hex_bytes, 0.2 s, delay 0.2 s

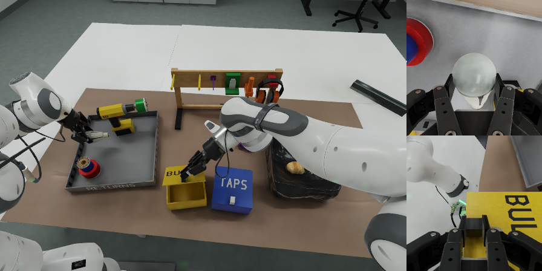R -74 675 317, -75 47 -47, -9 63 77, 23. L -517 753 542, 19 98 4, -25 1 97, 57. Camera 866, -1 81 58, 100 1 0

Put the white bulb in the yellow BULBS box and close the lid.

8AD83278C8DE801948FFF5D17706CB85A85EB9DCF1
